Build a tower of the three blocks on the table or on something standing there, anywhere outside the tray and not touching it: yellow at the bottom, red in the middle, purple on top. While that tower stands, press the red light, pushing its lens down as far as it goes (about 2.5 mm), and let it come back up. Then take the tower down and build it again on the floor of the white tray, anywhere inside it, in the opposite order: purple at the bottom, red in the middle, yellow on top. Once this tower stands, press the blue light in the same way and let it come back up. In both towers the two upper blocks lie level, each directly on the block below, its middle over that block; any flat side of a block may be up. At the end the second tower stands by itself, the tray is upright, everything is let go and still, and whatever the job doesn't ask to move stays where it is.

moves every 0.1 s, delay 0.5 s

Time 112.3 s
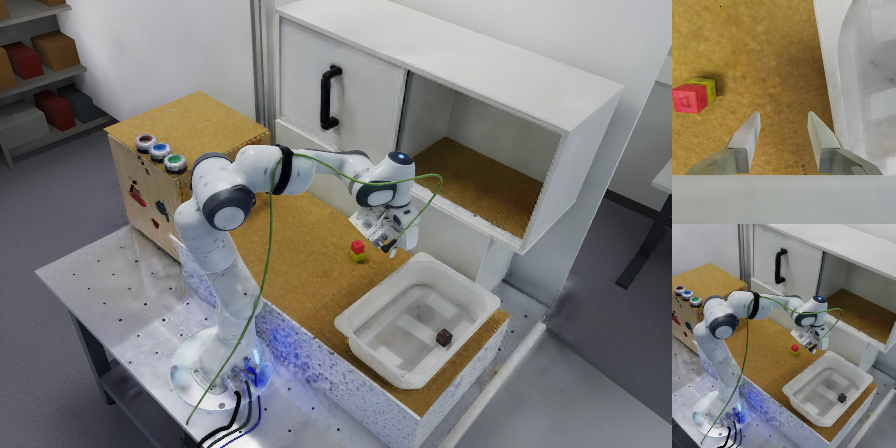C540 R556785549500600500555500417045e444701512

R539508449500497500500
R539511448500497500500
R535521456500497500500
R531528463500497500500
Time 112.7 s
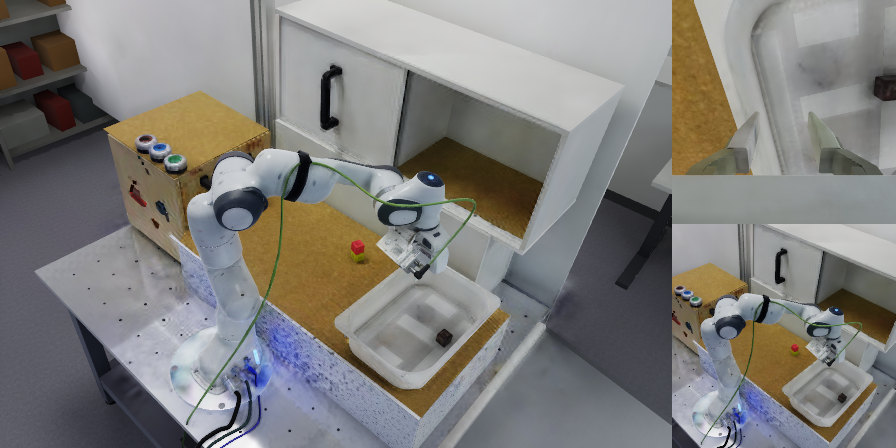C540 R572785526500600500560500420045e455702513

R518528480
R509524491
R502511500
R501503500
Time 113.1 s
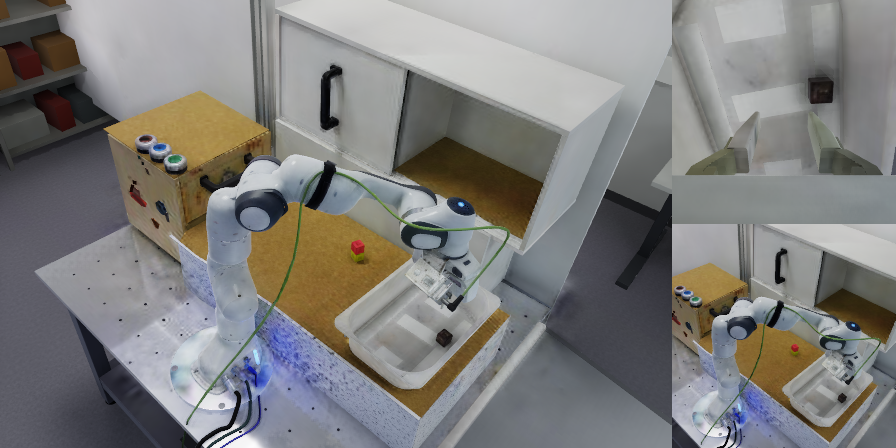C540 R587790504500600500563500423045e469706516

hold
hold
hold
hold
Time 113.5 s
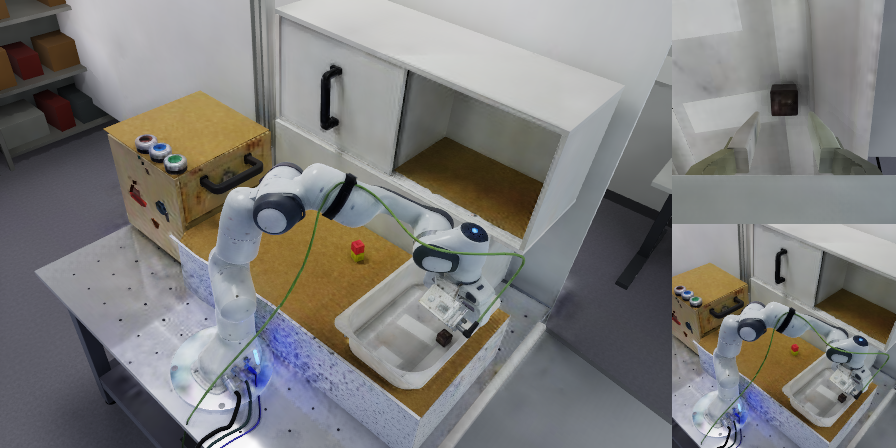C540 R592800498500600500564500424045e477709517

hold
R500512499
R500523499
R501532499
R501531500
R501521501
R500514500
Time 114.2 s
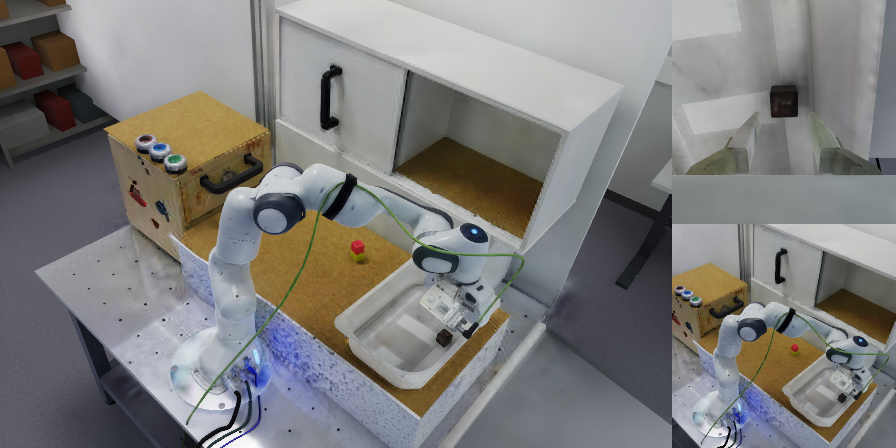C540 R592801498499600500565500424045e478709517

R501505500
hold
hold
hold
